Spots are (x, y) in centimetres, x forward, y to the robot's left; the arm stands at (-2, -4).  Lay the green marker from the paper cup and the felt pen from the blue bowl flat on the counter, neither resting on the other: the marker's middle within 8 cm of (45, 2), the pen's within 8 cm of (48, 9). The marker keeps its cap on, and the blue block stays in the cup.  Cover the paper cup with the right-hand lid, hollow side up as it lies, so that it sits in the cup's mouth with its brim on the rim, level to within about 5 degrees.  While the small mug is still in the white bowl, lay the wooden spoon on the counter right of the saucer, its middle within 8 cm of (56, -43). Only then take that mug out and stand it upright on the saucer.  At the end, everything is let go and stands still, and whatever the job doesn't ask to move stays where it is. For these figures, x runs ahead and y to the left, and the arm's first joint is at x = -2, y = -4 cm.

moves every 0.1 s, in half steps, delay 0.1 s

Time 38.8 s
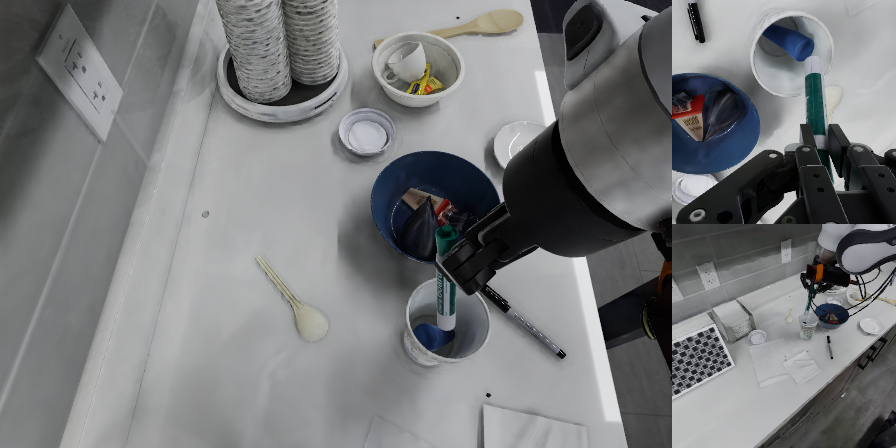C563 R527585285475597505426484435017e658496307

hold
hold
hold
hold
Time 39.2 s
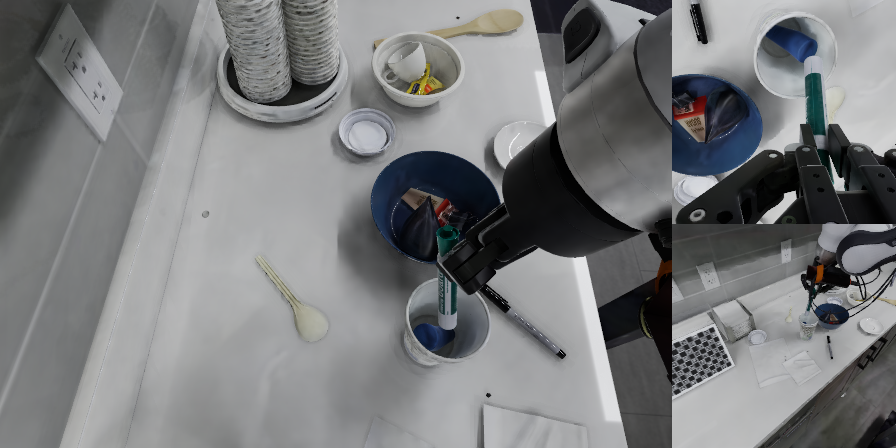C563 R528586285475597505425485435017e659495308

hold
R510498505494504500490
R524498511486508496490
R553498525471516491490
R577496535457522488490
R611492554443530481490
R634490565433536480490
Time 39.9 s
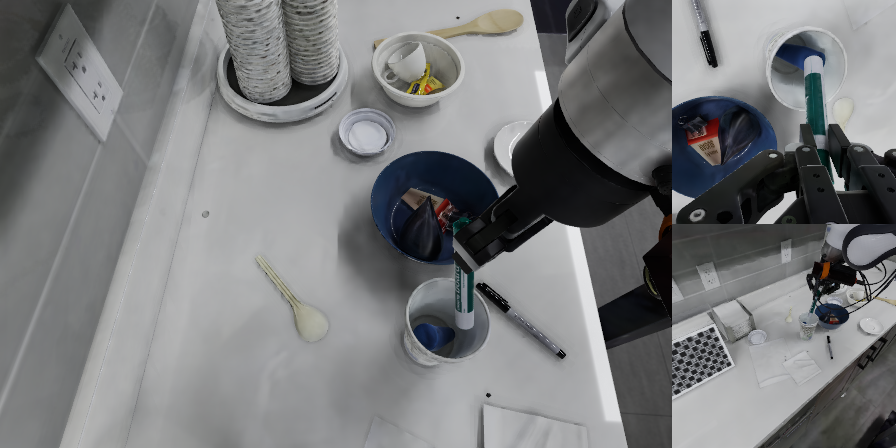C563 R533587288480598493419480444017e662494311

R651502569426540475490
R659512566422542473490
R653546556422540471490
R642574550427538469490
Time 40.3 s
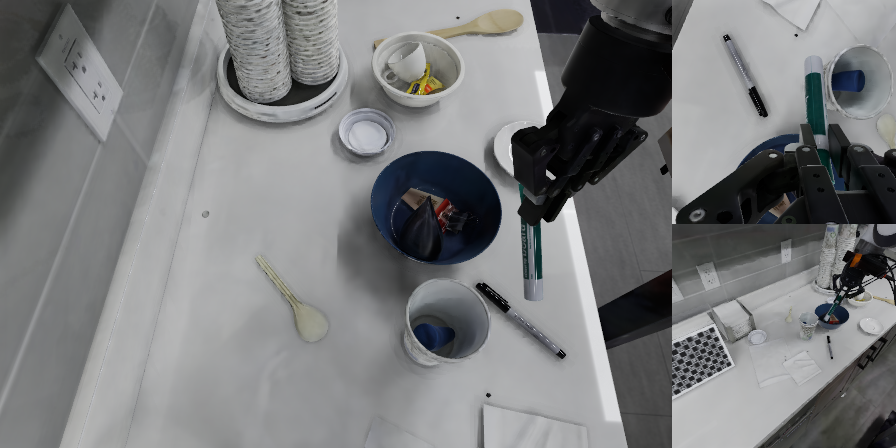C563 R553589300488591461407475472017e673490319

R617608537435534470490
R593630529443528470490
R570640521452522471490
R550646520458520471490
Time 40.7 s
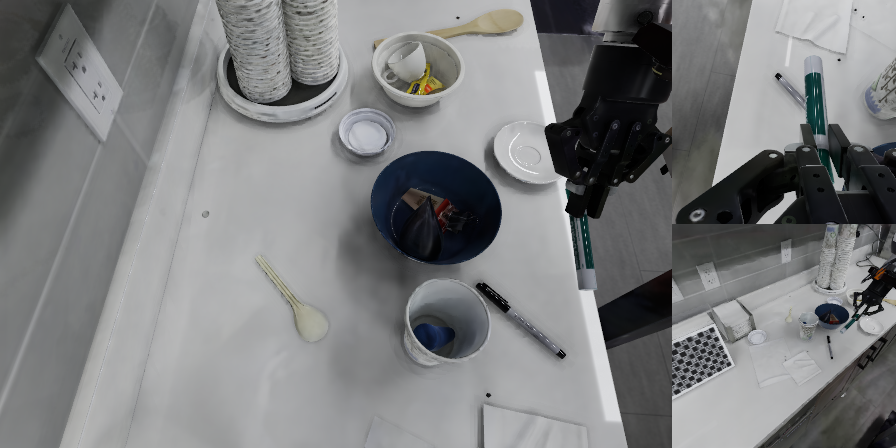C563 R572605307492574434401484495017e674490323

R528636516469514477490
R513624515477510483490
R500598508485506489490
R486574505490504495490
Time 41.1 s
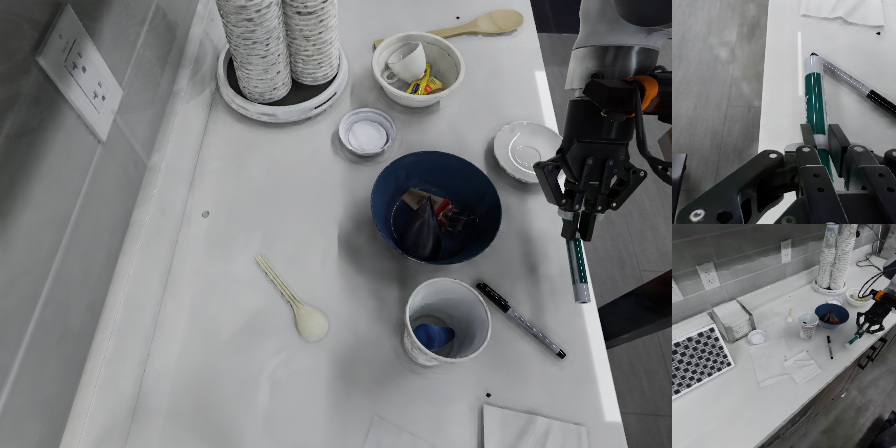C563 R580626309494564424400495504017e658495323

R477550502493502498490
R476536500
R476520500
R479508500
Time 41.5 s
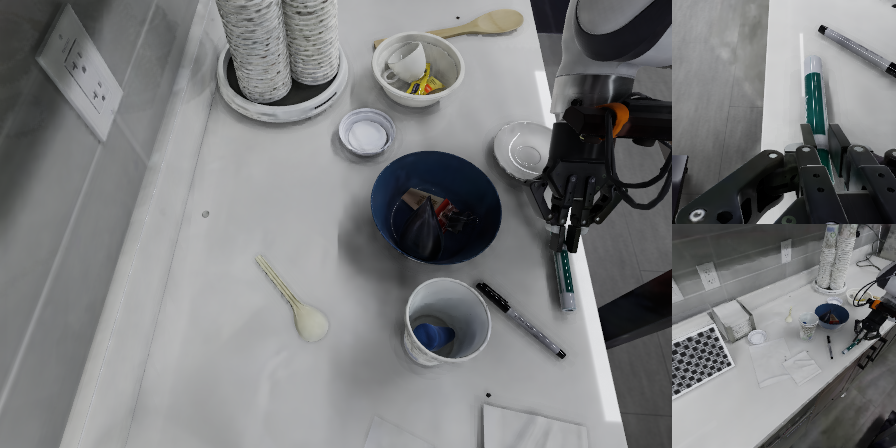C563 R581635310494563423400497504017e650500322

R479500500
R480498502
R482498500496502498514
R482498500496502498512
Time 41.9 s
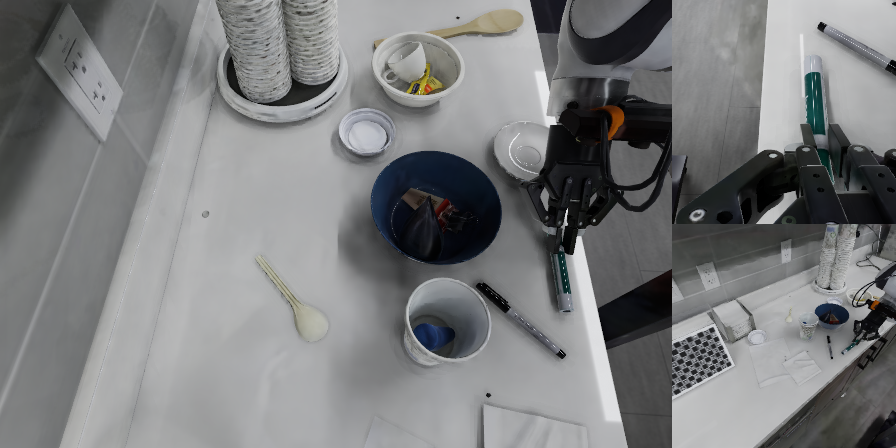C563 R580636310494563422400496504017e649500322

R484500501496502498512
R490500501499502499505
R496502501
hold
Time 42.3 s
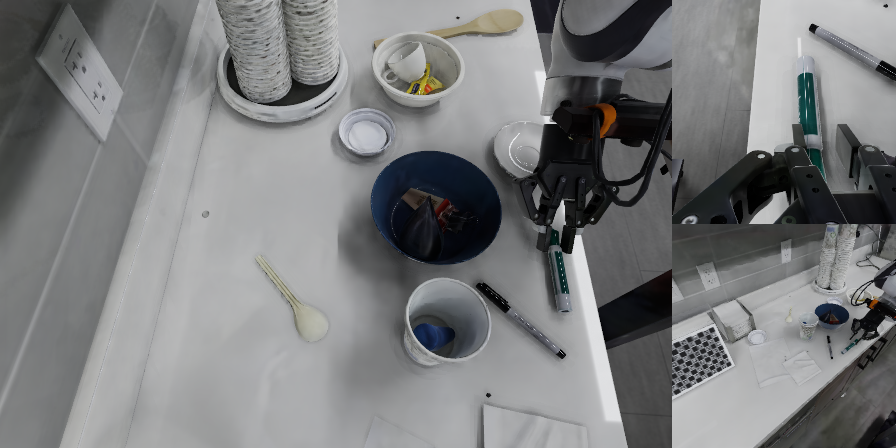C563 R578636310494562421400496505029e647501323

hold
hold
hold
hold
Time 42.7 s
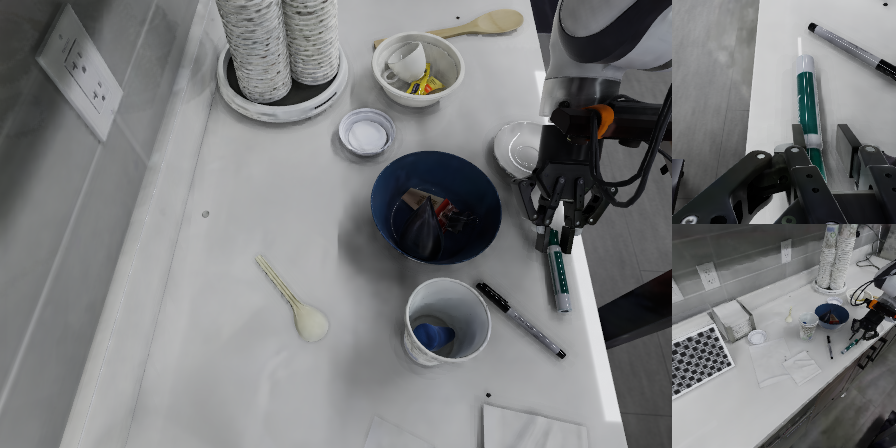C563 R578636310494562421400497505029e647501323

hold
hold
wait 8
R500478500
R501460501
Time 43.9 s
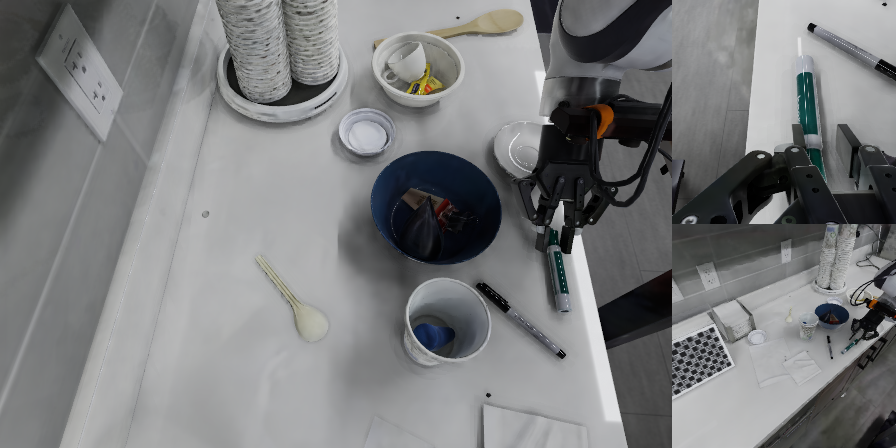C563 R578635310494562421400497505029e648501323

R489442526504488507500
R482430551508478515500
R461438594514460528500
R442450627519448536500
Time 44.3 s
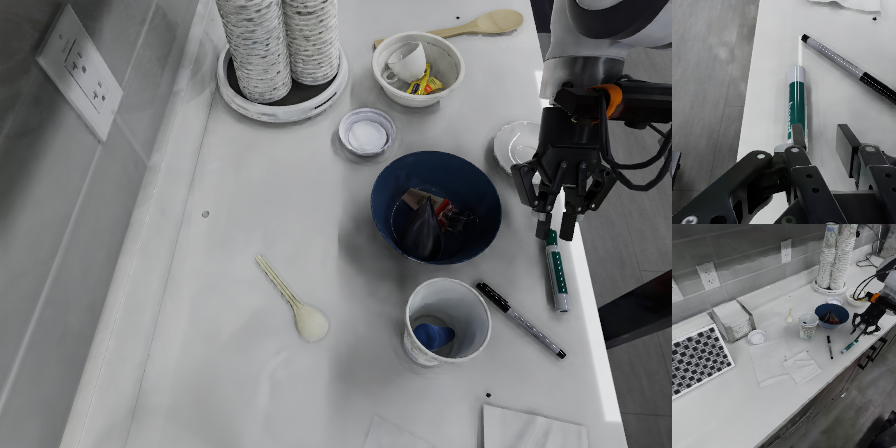C563 R575628313495564423400492499029e650499324

R430466652522438545500
R424480663523430547500
R421494666526426547500
R418504666527424545500
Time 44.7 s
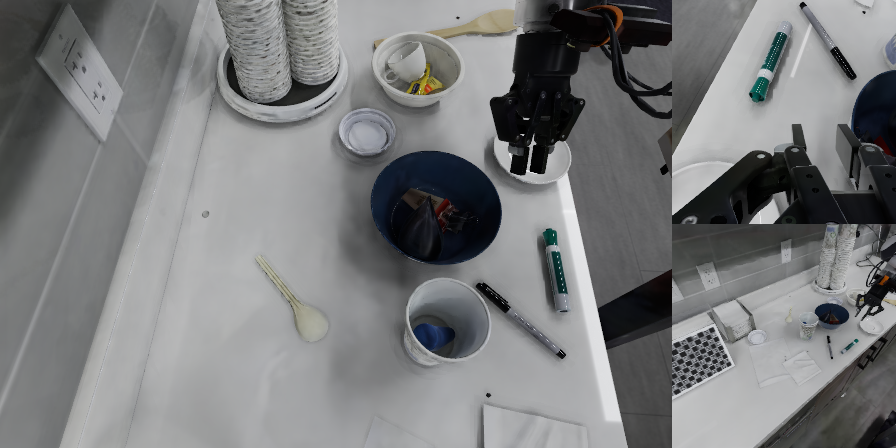C563 R565618334499572431409471471029e649501328

R414506664527424545500
R412504663526422544500
R411502664526422544500
R411502664526422544500
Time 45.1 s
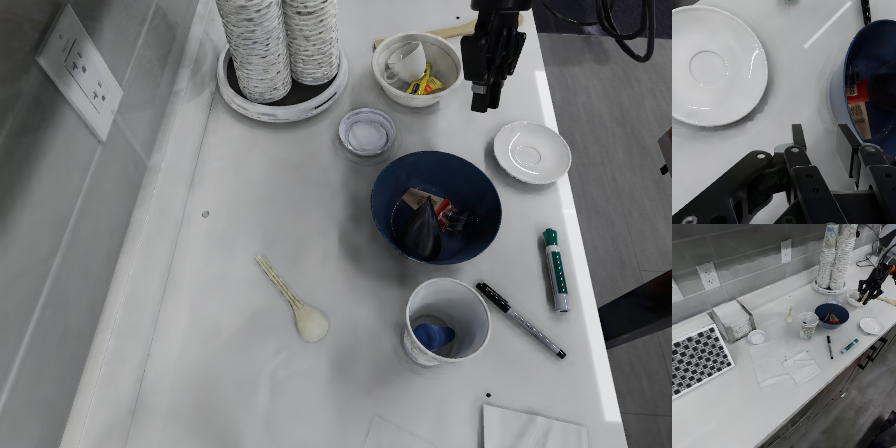C563 R553614359500582443434457438029e641508333

R412502663526422544500
R414504658525424542500
R423506639522430537500
R431510621520438531500
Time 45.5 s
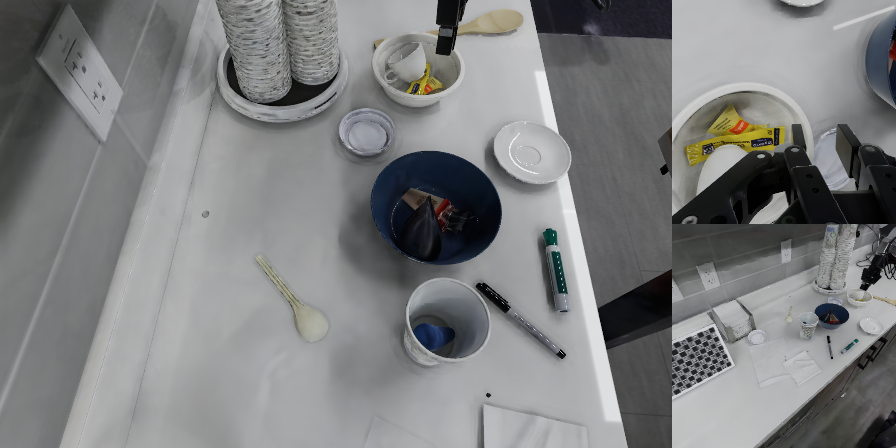C563 R539609385496590456474457414029e634518342

R446516589514450522500
R457520566511460515500
R473526538507472507500
R485528522503480503500
